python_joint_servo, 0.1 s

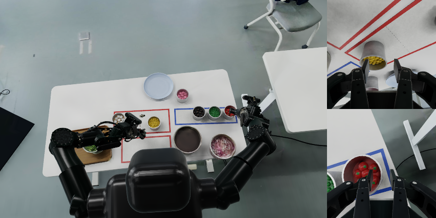R joints 68 -43 -34 38 -38 29 7, 456 -502 64, 41 -4 -91, -33 -94 -11, 35. L joints -82 25 15 -98 62 -21 28, 381 75 127, 39 -32 -86, 65 76 1, 45. Camera -36 -47 1313, 40 -1 -91, -7 -100 -2
right.servo_j([1.191, -0.759, -0.590, 0.669, -0.655, 0.501, 0.131])
right.gripper.move(0.035)
left.servo_j([-1.437, 0.443, 0.270, -1.706, 1.086, -0.361, 0.493])
left.gripper.move(0.045)

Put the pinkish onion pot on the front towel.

right.servo_j([1.209, -0.774, -0.591, 0.690, -0.659, 0.506, 0.122])
right.gripper.move(0.036)
left.servo_j([-1.472, 0.562, 0.296, -1.757, 1.050, -0.375, 0.462])
left.gripper.move(0.046)
